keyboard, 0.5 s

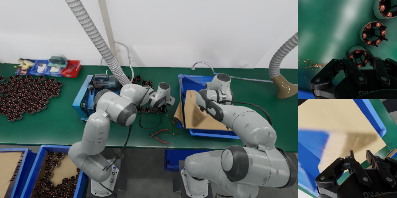R 378 993 532, -1 100 0, -71 0 -70, 36. L 100 1200 627, 0 100 0, -41 0 91, 48. Camera 1224, 0 85 52, 100 0 0

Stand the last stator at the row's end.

R> x1 L> r7 z14
